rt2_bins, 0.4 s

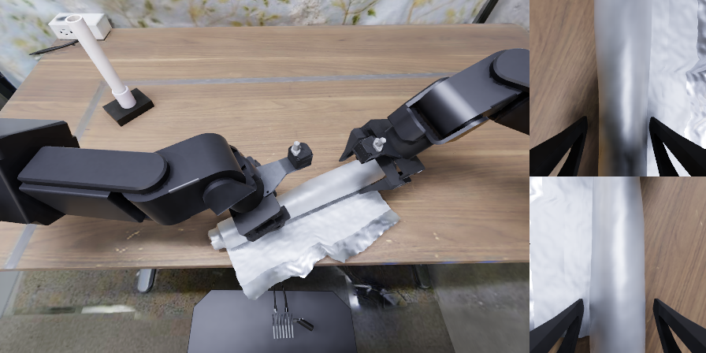R 445 -138 40, -7 46 -88, 89 43 16, 68. L 374 19 35, 10 -39 -91, -90 -43 9, 61. Base. Camera 219 25 412, 51 1 -86, 1 -100 0

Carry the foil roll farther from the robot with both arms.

0 127 131 124 129 129 129 84 127 126 122 128 128 128 100 128 128 128
